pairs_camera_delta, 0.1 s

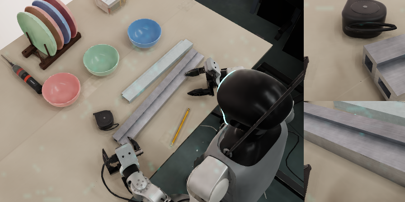R 130 -61 1177, -98 16 14, -4 -78 63, 82. L -109 140 1058, -44 -62 65, 89 -39 22, 82. Camera 1026, 0 -51 -86

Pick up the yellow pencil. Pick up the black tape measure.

R: position x=-1 y=+2 z=-2 rotation rx=+0.9 ry=+0.4 rz=-1.2 grip=-40 | L: position x=-1 y=-3 z=+0 rotation rx=-1.4 ry=+0.7 rz=+0.0 grip=-10
